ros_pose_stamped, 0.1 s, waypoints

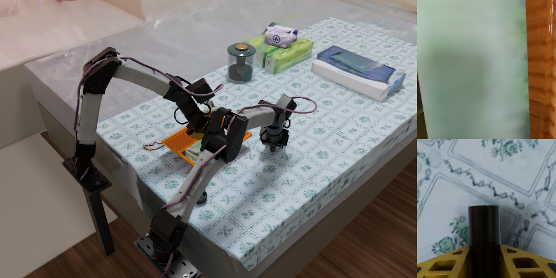R 587 -130 20, 41 22 -88, 48 -88 0, 19. L 387 2 73, 32 -40 -86, 2 -90 43, 94. Camera -325 -769 943, 52 57 -64, 74 -67 0
right_pose: {position: {x: 0.5865, y: -0.1297, z: 0.0201}, orientation: {x: -0.939, y: -0.242, z: -0.236, w: 0.058}}
right_gripper: {position: 0.0191}
left_pose: {position: {x: 0.3873, y: 0.0020, z: 0.0731}, orientation: {x: 0.963, y: 0.047, z: 0.155, w: 0.215}}
left_gripper: {position: 0.0939}

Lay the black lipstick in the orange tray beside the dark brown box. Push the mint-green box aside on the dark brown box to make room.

right_pose: {position: {x: 0.5859, y: -0.1292, z: 0.0167}, orientation: {x: -0.939, y: -0.243, z: -0.236, w: 0.059}}
right_gripper: {position: 0.0000}
left_pose: {position: {x: 0.3918, y: -0.0046, z: 0.0630}, orientation: {x: 0.965, y: 0.044, z: 0.154, w: 0.210}}
left_gripper: {position: 0.0943}
